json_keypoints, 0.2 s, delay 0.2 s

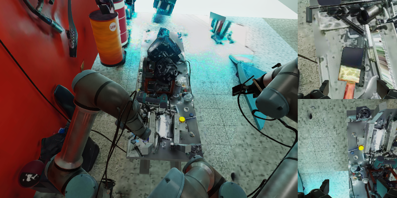R 376 -370 612, 46 1 -89, 3 100 2, 88. L 543 126 68, 21 -8 -97, -19 -98 4, 87. Camera -108 46 1123, 65 1 -76, 4 -100 2
{"right": {"points": [320.0, -371.2, 718.1, 374.0, -424.1, 610.5, 377.2, -316.6, 613.0]}, "left": {"points": [517.5, 135.6, 185.3, 532.6, 73.1, 70.6, 553.3, 178.3, 66.2]}}

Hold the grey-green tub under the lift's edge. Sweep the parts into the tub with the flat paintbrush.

{"right": {"points": [414.7, -422.5, 707.4, 460.0, -467.5, 592.4, 466.3, -360.7, 603.4]}, "left": {"points": [517.2, 135.6, 184.7, 532.3, 73.0, 70.1, 553.1, 178.2, 65.7]}}
